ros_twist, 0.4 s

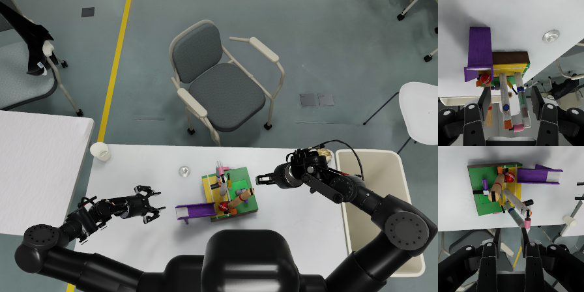R 342 -96 395, 14 42 -89, -25 89 38, 30. L 301 275 205, 36 -58 -73, 91 39 13, 56. Camera 28 29 1372, 41 3 -91, 6 -100 0

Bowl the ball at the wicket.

right_twist: {linear: {x: 0.000, y: 0.000, z: 0.000}, angular: {x: 0.00, y: 0.00, z: 0.00}}
right_gripper: {position: 0.030}
left_twist: {linear: {x: 0.014, y: 0.021, z: -0.003}, angular: {x: 0.00, y: -0.04, z: 0.02}}
left_gripper: {position: 0.057}
